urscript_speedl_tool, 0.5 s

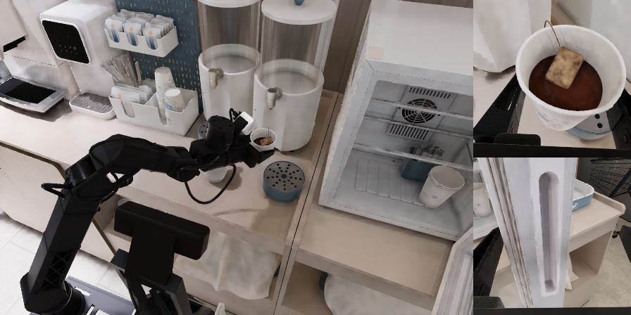R 349 475 51, 83 0 56, 56 0 -83, 101. L 69 565 584, 77 30 57, 59 0 -80, 61. Camera 722, 0 73 69, 100 1 0

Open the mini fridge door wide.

speedl(in_tool([0.000, 0.053, -0.004, -0.44, 0.00, 0.00]), a=5) # right
rq_move(0) # right
speedl(in_tool([-0.018, 0.067, 0.064, -0.14, -0.01, 0.04]), a=5) # left
rq_move(109) # left
